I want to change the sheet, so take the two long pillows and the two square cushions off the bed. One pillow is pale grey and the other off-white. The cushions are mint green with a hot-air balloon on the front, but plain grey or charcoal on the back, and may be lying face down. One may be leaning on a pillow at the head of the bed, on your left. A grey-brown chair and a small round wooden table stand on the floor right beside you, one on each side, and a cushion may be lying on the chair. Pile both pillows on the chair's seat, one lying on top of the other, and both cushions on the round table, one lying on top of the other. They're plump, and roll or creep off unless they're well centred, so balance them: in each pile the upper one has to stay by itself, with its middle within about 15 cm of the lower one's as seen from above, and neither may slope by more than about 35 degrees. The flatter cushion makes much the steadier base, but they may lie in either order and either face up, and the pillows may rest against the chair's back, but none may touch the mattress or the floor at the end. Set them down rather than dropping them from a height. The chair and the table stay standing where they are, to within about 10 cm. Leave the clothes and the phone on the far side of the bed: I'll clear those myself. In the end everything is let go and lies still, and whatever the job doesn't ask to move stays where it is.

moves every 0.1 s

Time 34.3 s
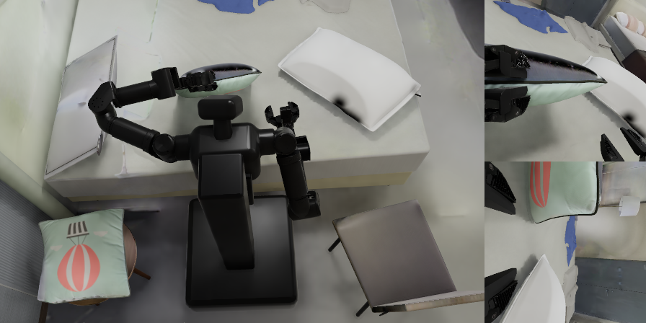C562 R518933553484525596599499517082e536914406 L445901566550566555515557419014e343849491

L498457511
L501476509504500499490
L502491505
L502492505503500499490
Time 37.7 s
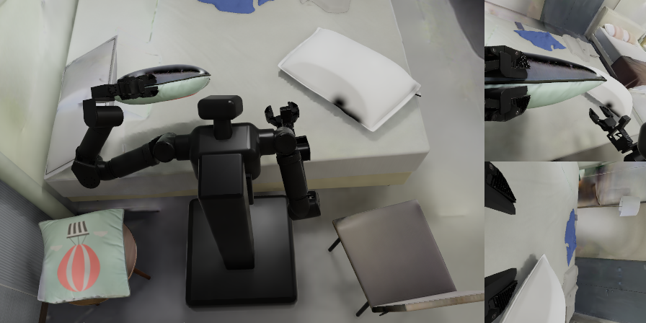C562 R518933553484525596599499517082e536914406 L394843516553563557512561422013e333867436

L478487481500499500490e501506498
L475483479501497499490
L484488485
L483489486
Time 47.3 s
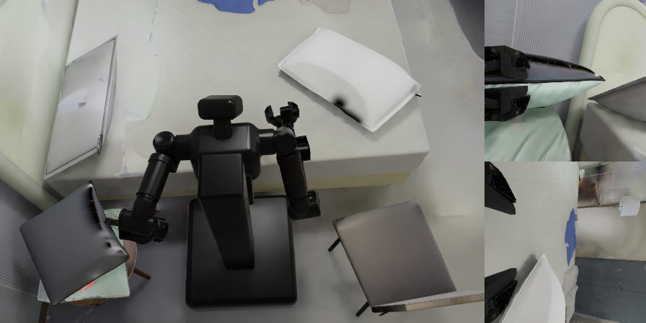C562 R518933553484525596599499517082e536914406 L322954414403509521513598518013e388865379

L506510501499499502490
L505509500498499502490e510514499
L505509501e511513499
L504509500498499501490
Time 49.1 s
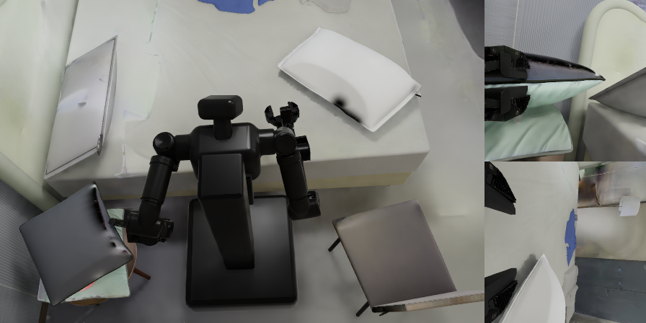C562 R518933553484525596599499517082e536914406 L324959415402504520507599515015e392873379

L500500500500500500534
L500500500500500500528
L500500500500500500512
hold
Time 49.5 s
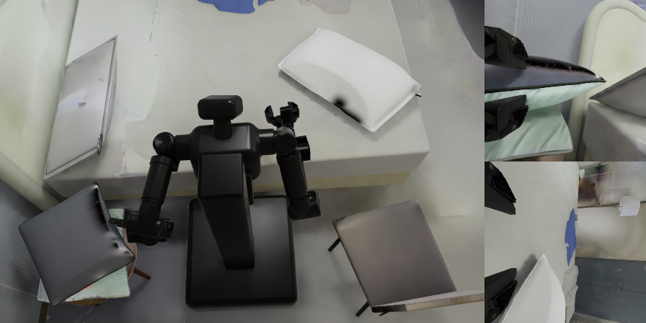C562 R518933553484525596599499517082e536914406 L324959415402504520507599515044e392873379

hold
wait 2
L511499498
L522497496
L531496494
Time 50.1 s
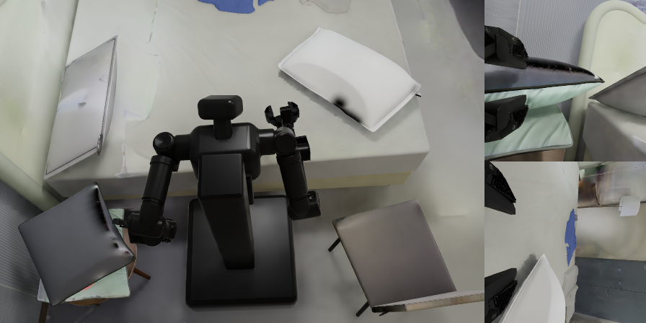C562 R518933553484525596599499517082e536914406 L330958414402504520507599515045e394872378

L535495493
L525497495
L523497506502501494500
L526494517504502490500
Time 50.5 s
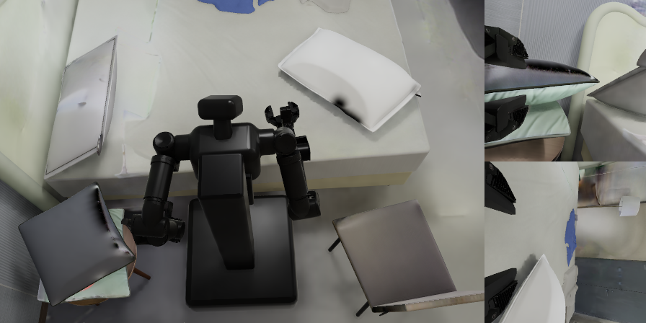C562 R518933553484525596599499517082e536914406 L341957414402509520512598517045e398869377

L522495515503502491500
L510499522503502489500
L502502532504503486500
L500499528504503489500
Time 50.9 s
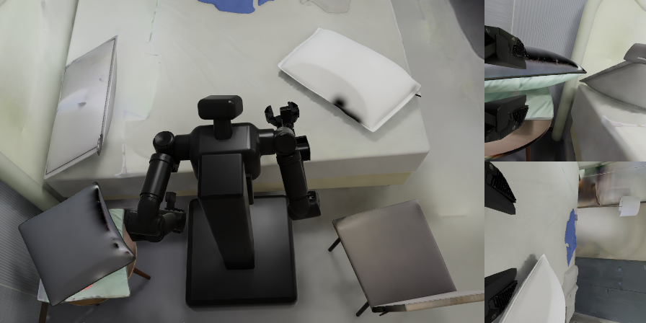C562 R518933553484525596599499517082e536914406 L346957424406524524529593521045e395862377

L497499526503502490500
L495502531503502488500
L494500533504503489500
L493500533503503489500e473491507
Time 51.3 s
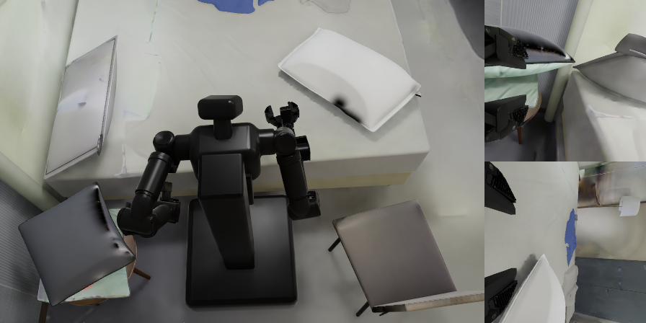C562 R518933553484525596599499517082e536914406 L344959435412539528545586524045e388858379

L492500534503503489500e470491509
L491499539504504489500
L494499523502502493500
L493498524502502494500
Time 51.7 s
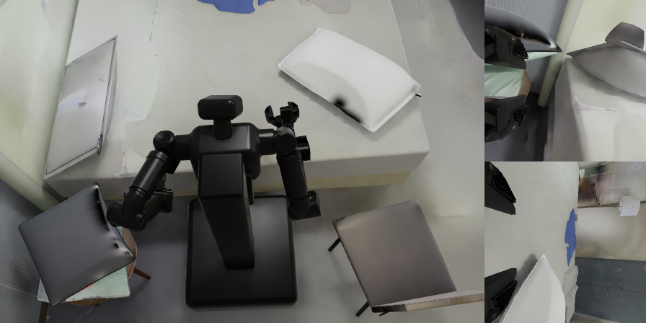C562 R518933553484525596599499517082e536914406 L342959447419550532558578525045e380856381

L493500530502503491500
L491497539503504491500
L493497527502503495500
L493496528502503495500
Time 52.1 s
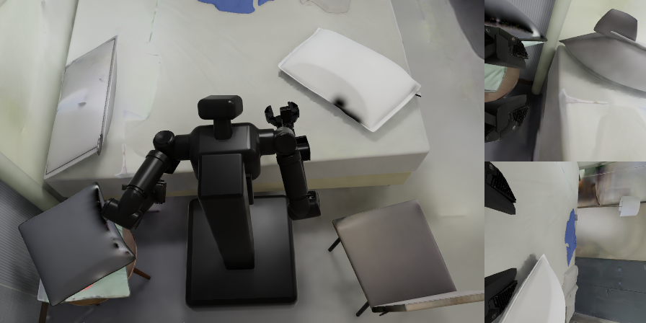C562 R518933553484525596599499517082e536914406 L340960458427558536568570524045e375856383

L493497533502504493500
L491494541504505493500
L494495528503504495500
L494493528503505497500
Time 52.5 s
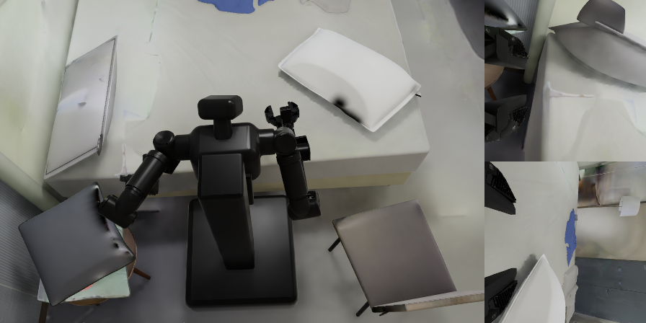C562 R518933553484525596599499517082e536914406 L338959470435564542575562522045e371857385

L495494533502506496500
L494492540503506495500
L495492529503504497500
L495490528503505499500
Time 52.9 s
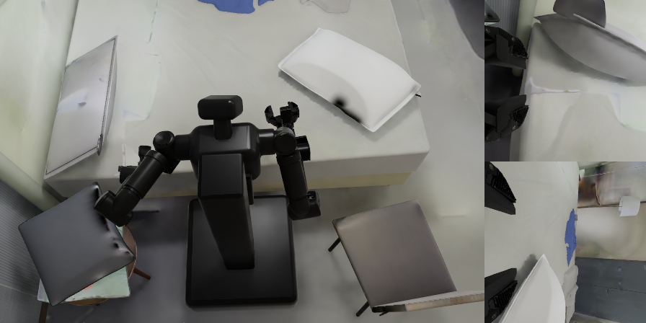C562 R518933553484525596599499517082e536914406 L336957482442566548580556518045e366859388

L497491532502506498500e482504512
L496488539503507498500e479507515
L496491528502505499500
L495490527502504501505
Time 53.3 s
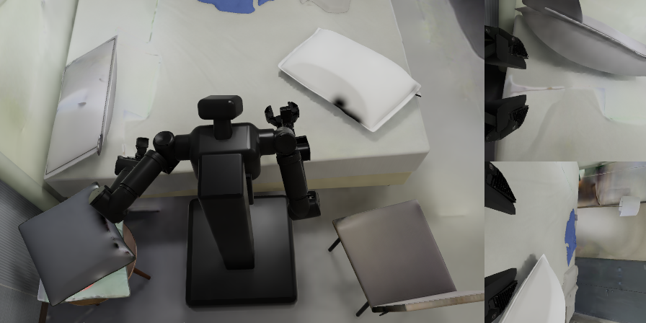C562 R518933553484525596599499517082e536914406 L335954494448567553583554514045e360861393

L496489532502505501505
L496485539503506501500
L497489527502504500500
L497488527502503501500
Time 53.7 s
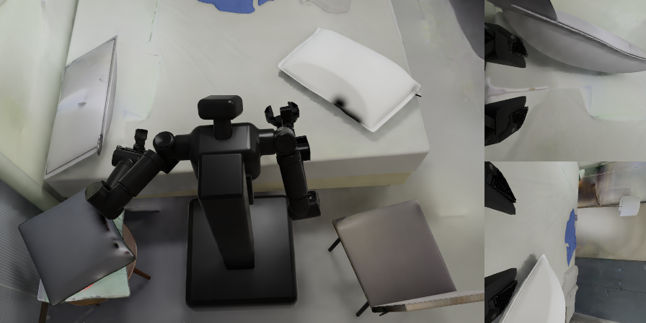C562 R518933553484525596599499517082e536914406 L334950505451566558584554510049e354865398

L496487531501504503500
L495483538502504504500
L496487526502503502500
L496487526502502503500
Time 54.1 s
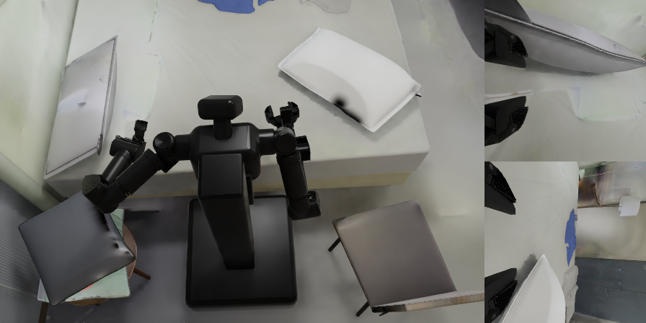C562 R518933553484525596599499517082e536914406 L333946516452563561582556507049e348868406

L495486530500501504500
L495482538501502505500
L496485528502502504500
L496486526500501504500
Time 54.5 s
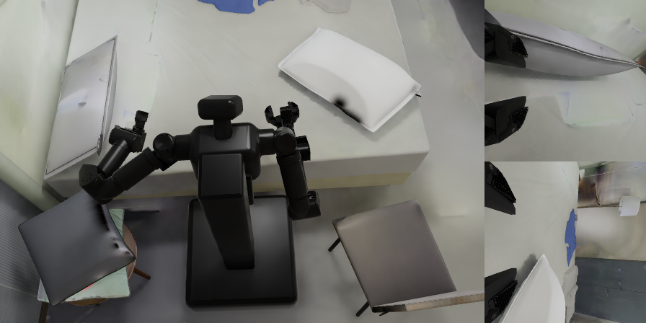C562 R518933553484525596599499517082e536914406 L332941527450561561579560505049e341871417

L495485529499499506500
L495480538500500507500
L497488526500501504500
L496487525499499505500
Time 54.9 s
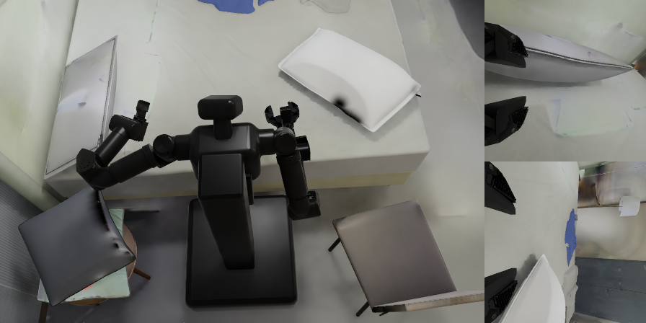C562 R518933553484525596599499517082e536914406 L330936538445558560575566505049e335870432

L494485528497497506500
L495481537498499507500
L496487525499499506500
L496488523497498506500
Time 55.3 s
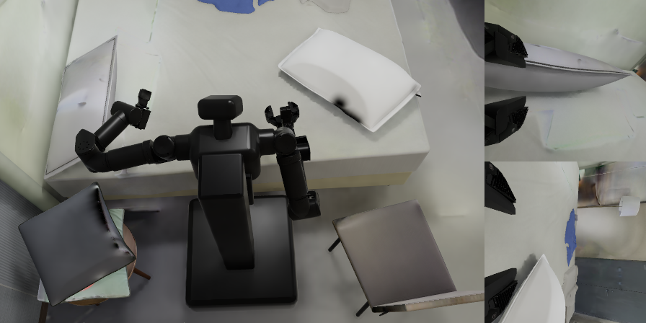C562 R518933553484525596599499517082e536914406 L328930549438555556569572505049e332865450

L495487528495496506500
L494482534496496507500
L496487524497498506500
L496489520497498505500
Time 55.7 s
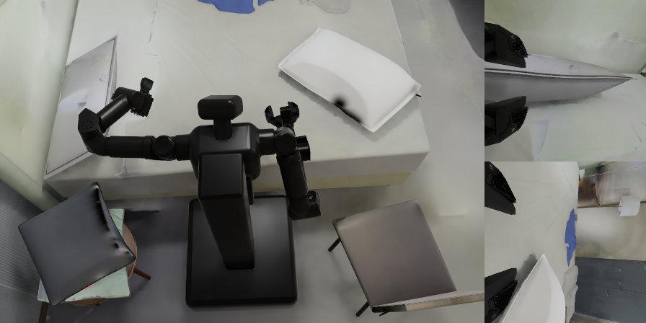C562 R518933553484525596599499517082e536914406 L326925559431553550562578503049e333858467

L496490518497497504500
L497490518497497504500
L497492513497497504500
L498494511498498503500
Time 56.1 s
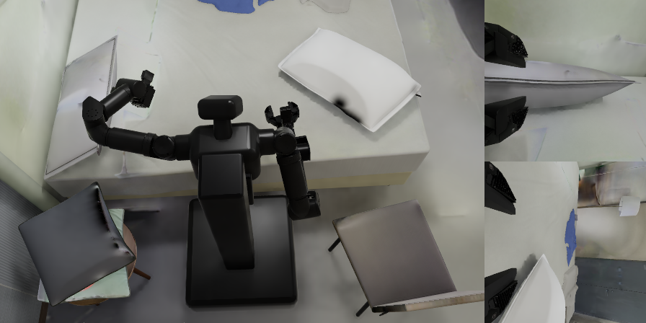C562 R518933553484525596599499517082e536914406 L324922565427551544558581503049e336854477

L498495509498499502500e506488515
L498496507e506488513
L498494507499499502500
L499496507
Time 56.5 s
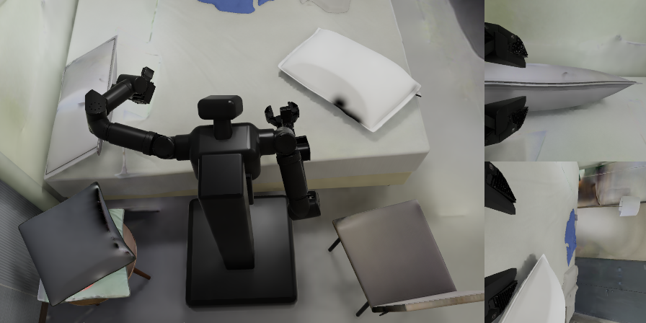C562 R518933553484525596599499517082e536914406 L324921568425551542557582501049e338850482

L499496508499499502500
L499497505
L500498503
hold
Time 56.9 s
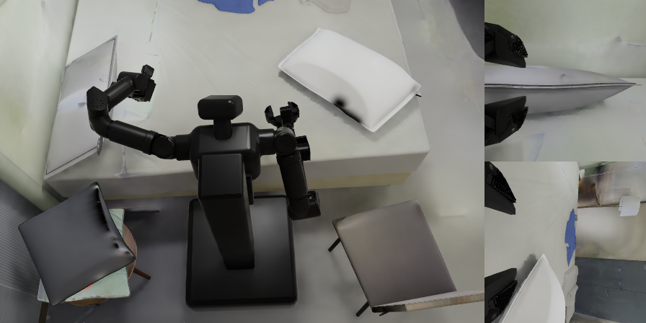C562 R518933553484525596599499517082e536914406 L323920570424551541556583501049e339849484

hold
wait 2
L490510504
L480520509
L478523508
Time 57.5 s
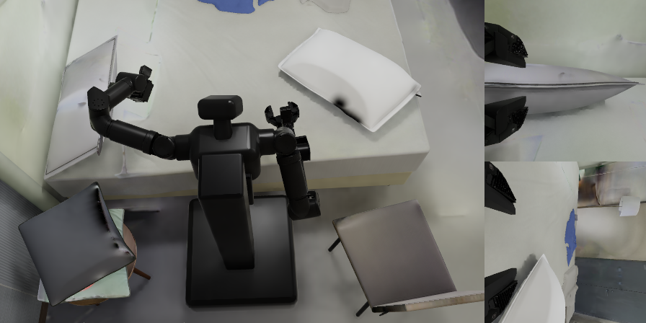C562 R518933553484525596599499517082e536914406 L319925572424551541556583501049e340850485

L478522508
L476523510
L477520509
L477520510
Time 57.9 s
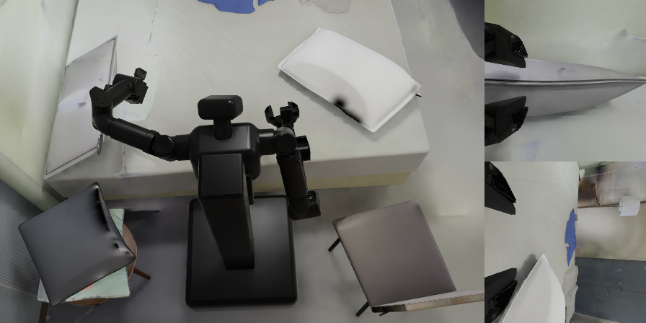C562 R518933553484525596599499517082e536914406 L310933576424551541556583501049e341853488

L475521512
L476518510
L480514508
L490507505500500501489
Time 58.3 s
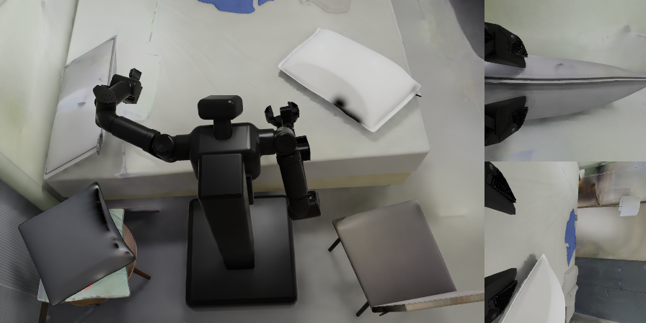C562 R518933553484525596599499517082e536914406 L302939581424550541556583502049e343855492

L496503500499500501489
L499502498499500501460
L498501498500500501460
L498502498500500500466
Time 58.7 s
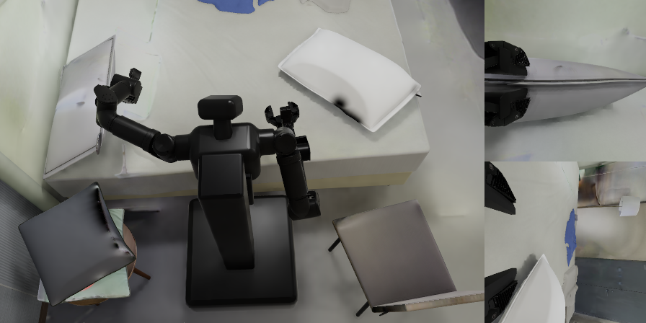C562 R518933553484525596599499517082e536914406 L301938581423548542554584502020e343855493

L500505497499500499479
L501507496498500498484
L501507496498500498485
L501507496499500499485
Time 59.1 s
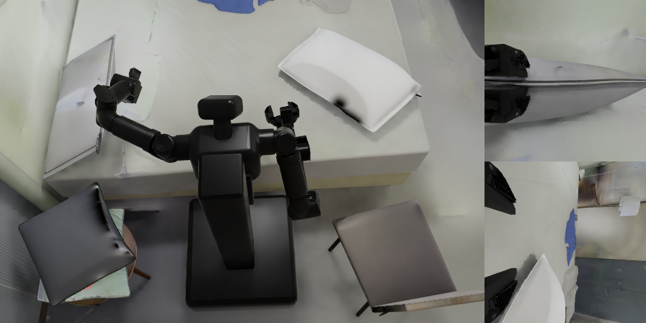C562 R518933553484525596599499517082e536914406 L301937582423548542554584502016e343855492

L501507496
L499496497499500495490
L497486497499500492490
L494471498500500490490
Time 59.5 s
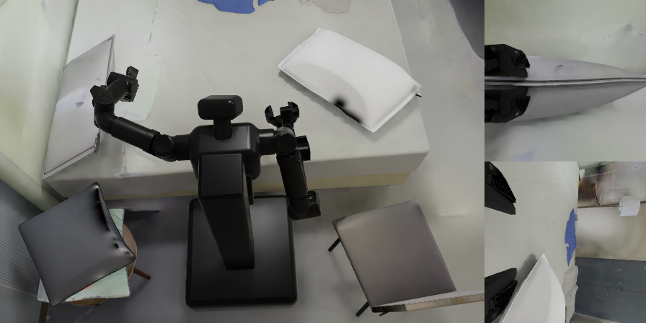C562 R518933553484525596599499517082e536914406 L300935580427555541560580500016e342852489

L492458503502500489490
L488450507503500486490
L485447509503500485490
L480446510504500484490
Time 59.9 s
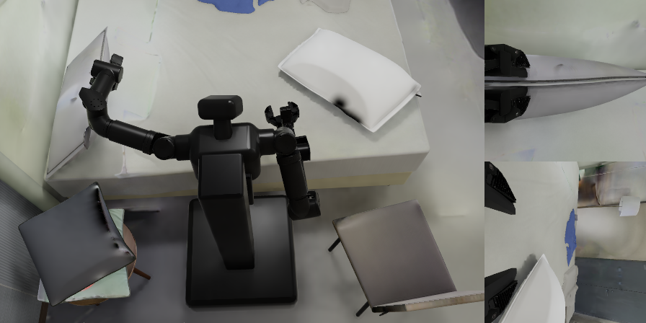C562 R518933553484525596599499517082e536914406 L295919580440569540576565500016e339846483

L478448510504500483490
L478448508503499487490
L480447507502499492490
L482445508502500497490
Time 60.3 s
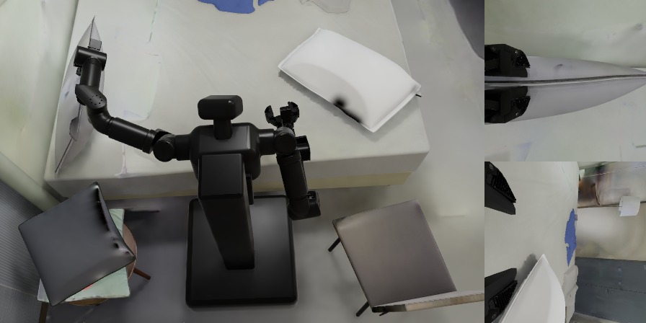C562 R518933553484525596599499517082e536914406 L288902582454579540587550501016e342838484

L483443507502500499490
L489462506
L492479505502499503490
L495492503502500503490
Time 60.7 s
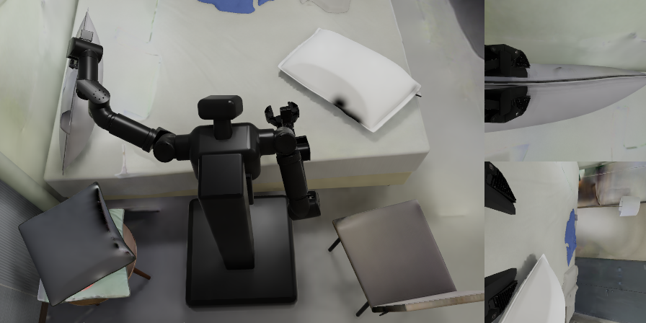C562 R518933553484525596599499517082e536914406 L285892583455580541587548501015e344833486

L497493503
L498491504
L497489505
L497491504
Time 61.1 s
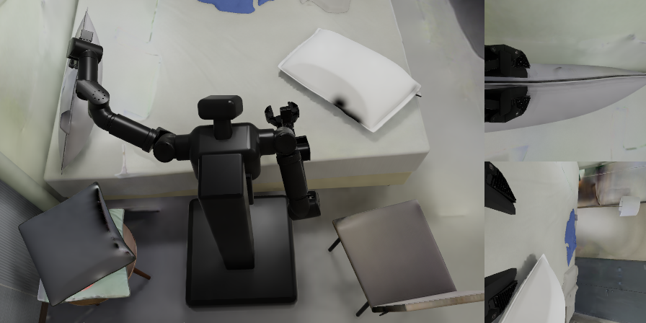C562 R518933553484525596599499517082e536914406 L284891583455579542587549502015e344833486

L498495502
L500498501
hold
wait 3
L508493504
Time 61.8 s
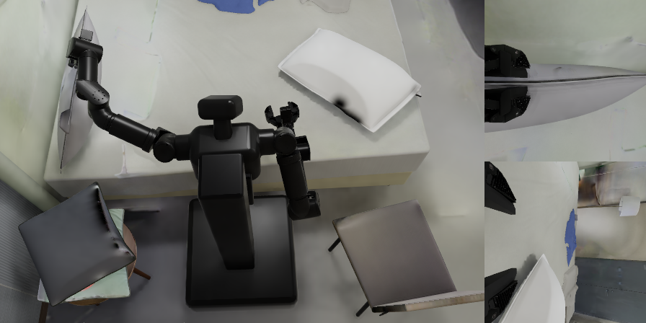C562 R518933553484525596599499517082e536914406 L284890583454578542586550502015e344833486

L517485508500502500490
L528481513500505500490
L532481515500507499490
L527486512500505499490
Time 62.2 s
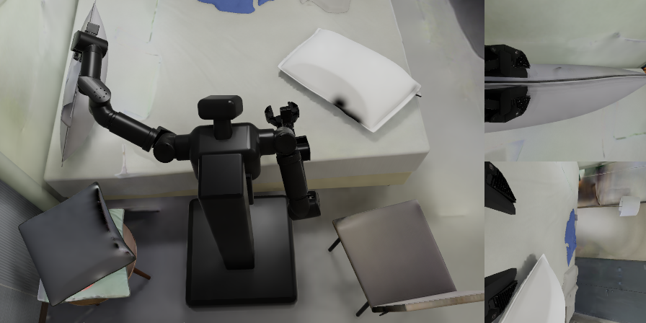C562 R518933553484525596599499517082e536914406 L294883588456578545586550496015e346829487

L527489511500506500490
L530491512500508500490
L535490515500509499490
L523493510500506499490
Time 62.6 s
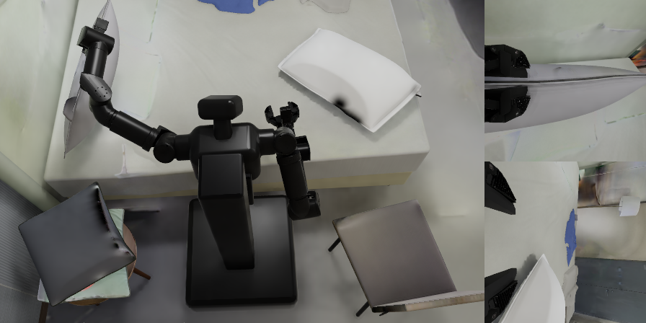C562 R518933553484525596599499517082e536914406 L305879593461578549586550488015e348827487

L524495510500506500490
L529497512500508500490
L536495516500511499490
L525495511500508499490
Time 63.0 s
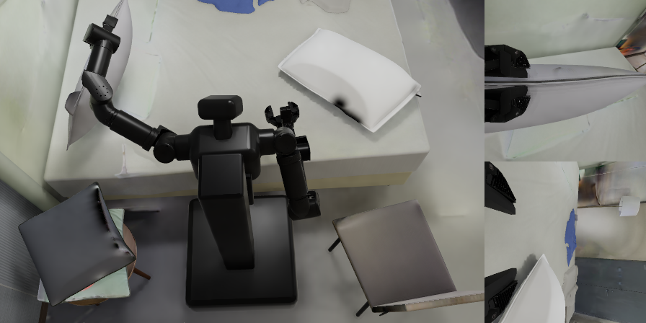C562 R518933553484525596599499517082e536914406 L316878597467578553584550478015e349825488

L523497510500507500490
L526499511500508500490
L536498515500511500490
L525498510500508500490
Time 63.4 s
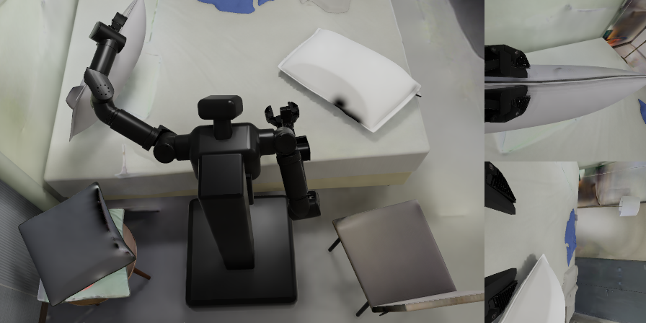C562 R518933553484525596599499517082e536914406 L327877602474578557581550469015e350824488

L523499510500507500490
L527500512500509500490
L537500516500512499490
L525500510500507499490
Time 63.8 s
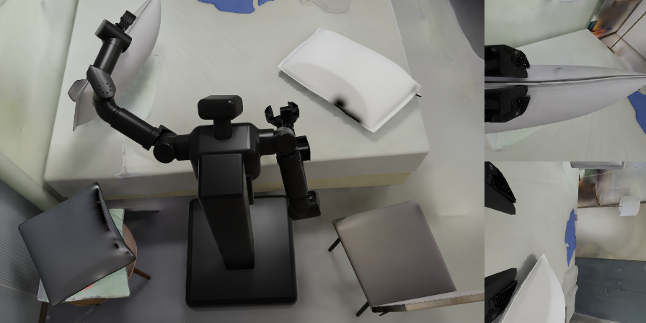C562 R518933553484525596599499517082e536914406 L338876607481578560576550459015e352823490

L522501509499506500490
L527502511499509500490
L536501515500512499490
L523501509500507499490
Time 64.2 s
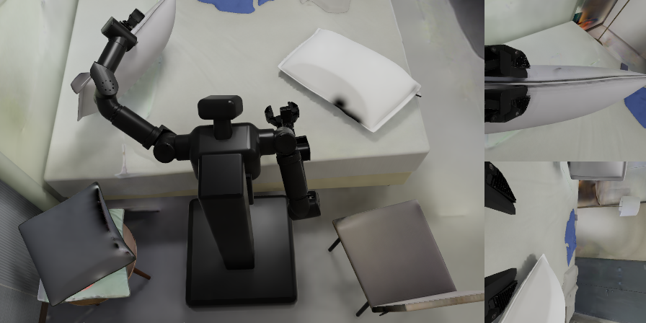C562 R518933553484525596599499517082e536914406 L348876612488578562571550450015e354822492

L521502508500506500490
L527503511499508500490
L537502515499511499490
L525500510500507499490
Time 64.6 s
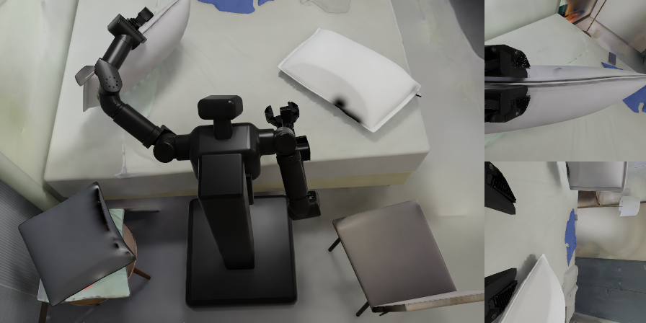C562 R518933553484525596599499517082e536914406 L359876616496578563564550442015e357822495

L520502509500506500490
L525505511500508500490
L536506514499511499490
L524503509499507499490
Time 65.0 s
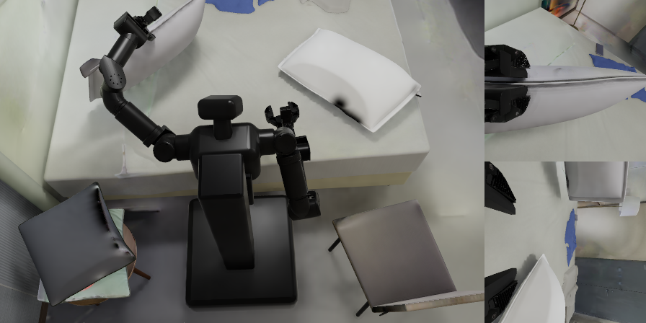C562 R518933553484525596599499517082e536914406 L370878620503578563557550435015e360822499

L520505509500505499490
L523509512500506499490e505509512
L534511514500509499490
L525507508500506499490
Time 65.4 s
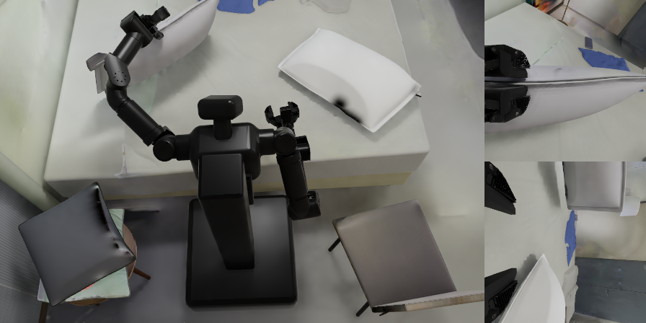C562 R518933553484525596599499517082e536914406 L380880625509577563551551430015e363825503

L519513507499504499490
L518520509499503499490
L526526511499505499490
L518516506500503499490
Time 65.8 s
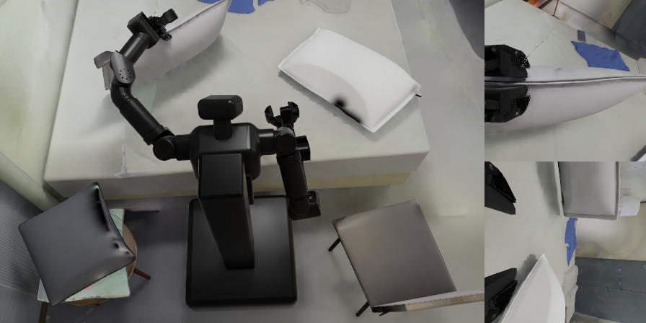C562 R518933553484525596599499517082e536914406 L388888628513578562546550427015e365827507

L512516493503501501490
L509521483506499502490
L513527476505500502490
L511516483
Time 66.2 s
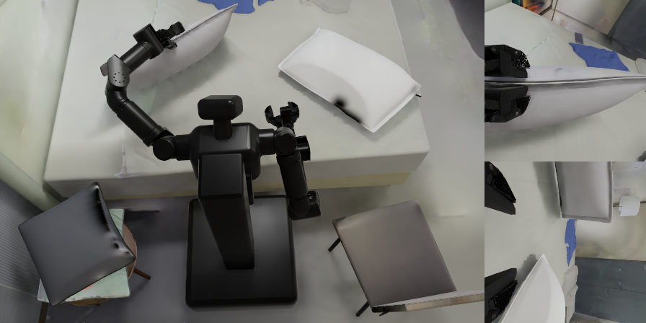C562 R518933553484525596599499517082e536914406 L393896623510574567544557430015e360829504

L510513485504500502490
L510517482507499503490
L514525476506500504490
L511519483
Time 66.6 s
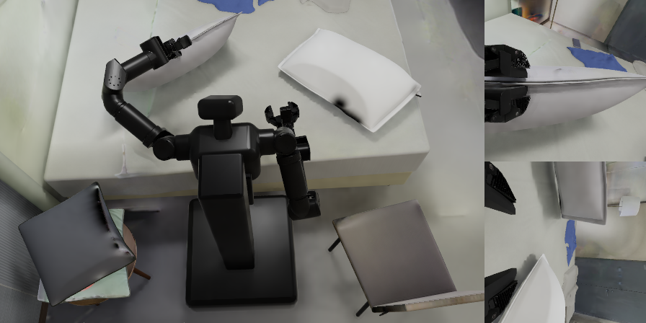C562 R518933553484525596599499517082e536914406 L397902616506568573540565436015e356832501

L509518484503500502490
L509522481506499503490
L514529475505500504490
L509520483
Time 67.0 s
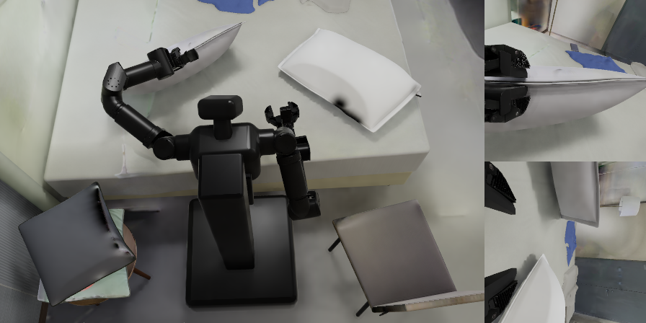C562 R518933553484525596599499517082e536914406 L402910609503562579537572442015e354835501

L508520484502500502490
L509525481505499503490
L513532475505499504490
L507523482502500503490
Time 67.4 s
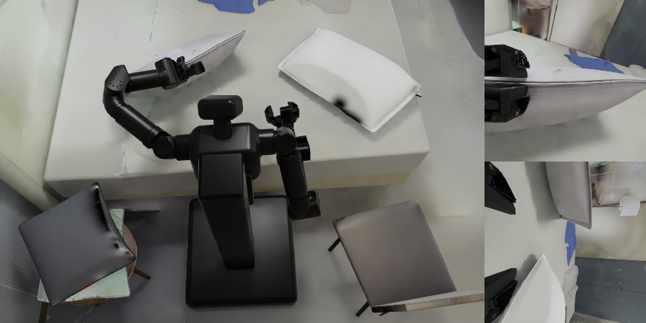C562 R518933553484525596599499517082e536914406 L406917603500555583534579448015e355839503

L507524484502500503490
L508528482505499504490
L511534477504500505490
L506525484501500503490
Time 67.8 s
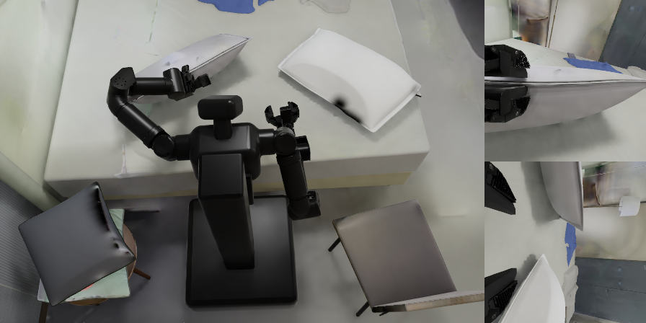C562 R518933553484525596599499517082e536914406 L410925597498548588529584455015e357845507

L504522487501500502490
L504523486502499503490
L505524485502499503490
L504521488501500502490
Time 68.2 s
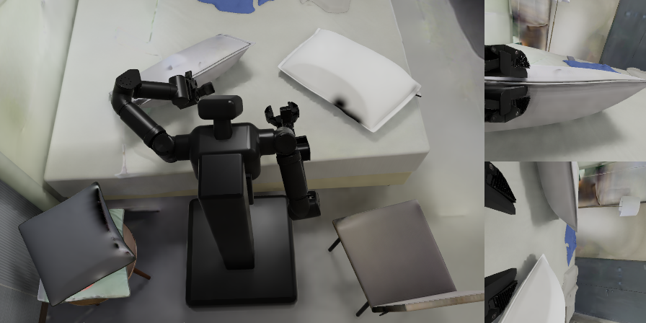C562 R518933553484525596599499517082e536914406 L412931594496543590527587460015e359850510

L501516491
L500515492499500502490
L500514492
L500514492499499502490
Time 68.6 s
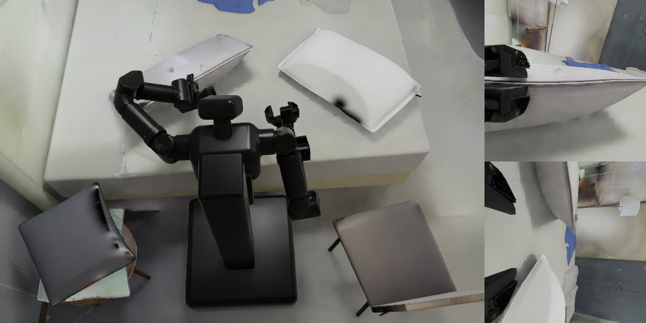C562 R518933553484525596599499517082e536914406 L414934592496541591525589461015e361852511

L499513492
L499513492499499501490
L499513493499499501490
L499512493499499501490
